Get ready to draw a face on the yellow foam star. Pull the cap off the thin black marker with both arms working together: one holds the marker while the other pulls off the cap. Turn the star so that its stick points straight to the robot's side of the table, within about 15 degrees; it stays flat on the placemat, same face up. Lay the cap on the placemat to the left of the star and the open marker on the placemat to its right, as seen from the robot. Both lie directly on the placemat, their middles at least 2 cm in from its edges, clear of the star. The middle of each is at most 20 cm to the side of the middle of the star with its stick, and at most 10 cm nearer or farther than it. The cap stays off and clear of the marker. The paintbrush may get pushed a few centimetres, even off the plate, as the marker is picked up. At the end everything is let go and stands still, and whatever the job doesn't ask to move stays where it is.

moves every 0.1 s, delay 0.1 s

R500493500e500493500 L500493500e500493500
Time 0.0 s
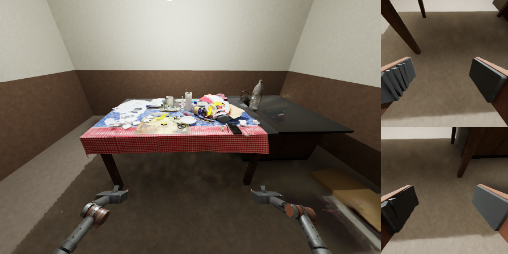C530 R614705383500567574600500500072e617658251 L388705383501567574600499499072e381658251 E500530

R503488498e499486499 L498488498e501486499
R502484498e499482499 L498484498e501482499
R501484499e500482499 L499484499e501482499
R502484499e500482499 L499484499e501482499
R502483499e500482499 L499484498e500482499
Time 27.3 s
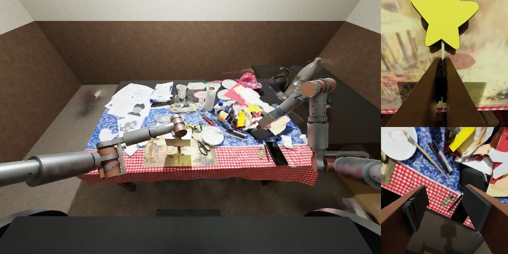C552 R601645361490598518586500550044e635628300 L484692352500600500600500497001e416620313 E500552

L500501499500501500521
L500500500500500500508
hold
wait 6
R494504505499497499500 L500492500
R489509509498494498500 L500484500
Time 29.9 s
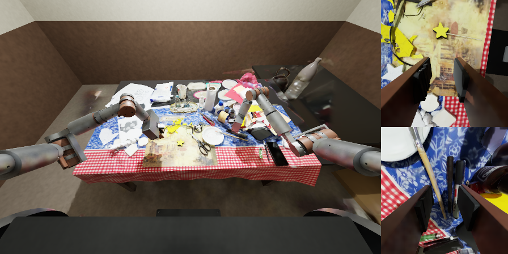C552 R577680381500600501547500588031e614619314 L459662359536593501509498400028e370614319 E500552

L493495503501508499505
L497497501501504499500
Le501503498
hold
hold
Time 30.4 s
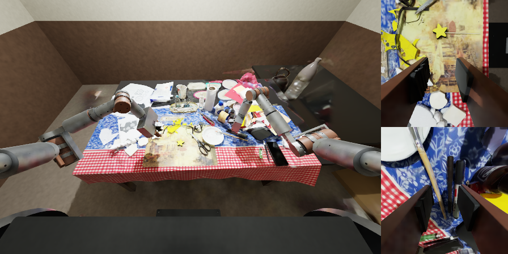C552 R577680381500600501547500588031e614619314 L457660360537593500499500400033e367612319 E500552

hold
hold
R505505500500499500491
R510511500500498500491
R510515500499499500491
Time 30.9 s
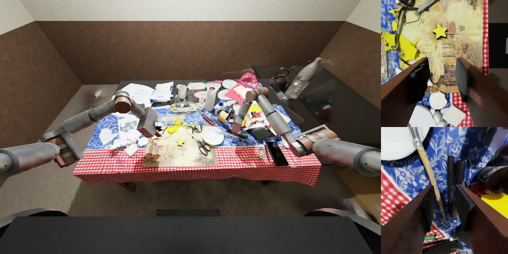C552 R578681381500600501546499589024e614620313 L457660360538593500499500400033e367612319 E500552

R509516500499499500493
R505516500
R502516499
R500514500
R500512501
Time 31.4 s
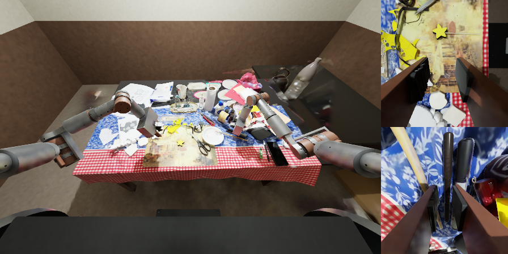C552 R581690381500600500545500589017e616621312 L457660360538593500499500400033e367612319 E500552

R506507498
R511504495
R514502494
R515501493
R515500494
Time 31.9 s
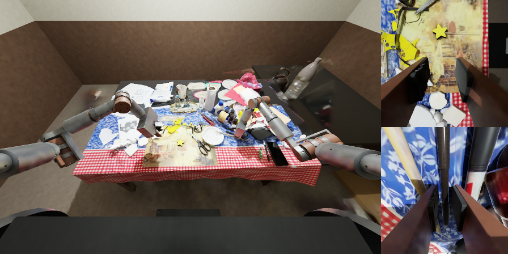C552 R585693380500600500545500589016e618623310 L457660360538593500499500400033e367612319 E500552

R513500495
R507500497
R502500499
hold
hold
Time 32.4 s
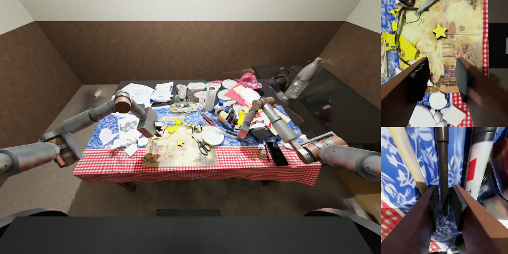C552 R590693378500600500545500589016e622624308 L457660360538593500499500400033e367612319 E500552

R500501500
R500502500
R500502500
R500502500
R500502500
R500502500
R500502500
R500500500
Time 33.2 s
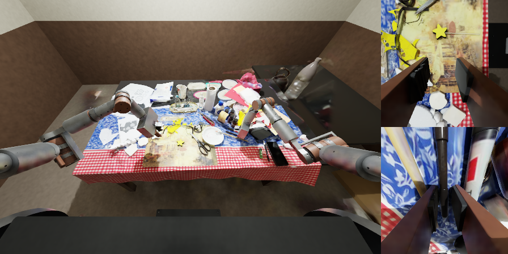C552 R590694378500600500545500589016e622624308 L457660360538593500499500400033e367612319 E500552

R500500500
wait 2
R500500500500500500495
R500500500500500500495
R500500500500500500493
R500500500500500500493
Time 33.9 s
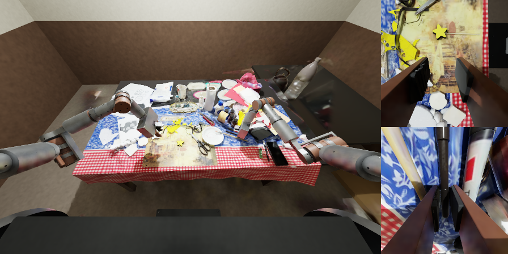C552 R590694379500600500545500589011e622624308 L457660360538593500499500400033e367612319 E500552

R500500500500500500495
R500500500500500500495
R500500499500500500495
R500500499500500500505
hold
hold
